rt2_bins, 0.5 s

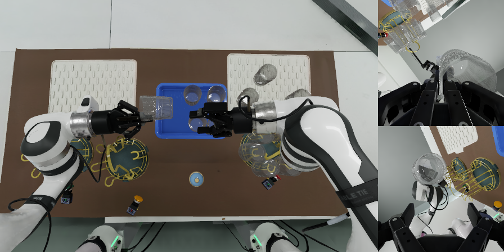R 518 -24 326, -2 95 -32, -41 -29 -86, 87. L 540 116 284, 10 -99 -6, 84 5 54, 7. Camera 449 -1 856, 12 -2 -99, -1 -100 2

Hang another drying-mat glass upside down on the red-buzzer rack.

0 134 171 135 174 126 129 1 127 124 129 123 127 129 255
